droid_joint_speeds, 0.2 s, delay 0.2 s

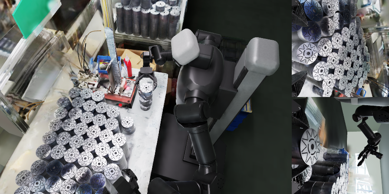R joints -7 -35 23 -107 -29 4 80, 284 -9 224, -28 95 -9, 96 28 0, 80. L joints 35 38 79 -120 16 51 -90, 267 554 339, 71 -40 -58, -48 -88 2, 92. Camera 68 715 1344, 15 -51 -84, -96 -29 0

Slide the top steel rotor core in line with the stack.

[-0.13, 0.02, -0.02, 0.17, -0.04, -0.03, 0.10, 0.33, 0.00, 0.00, 0.00, 0.00, 0.00, 0.00, 0.00, 0.00]
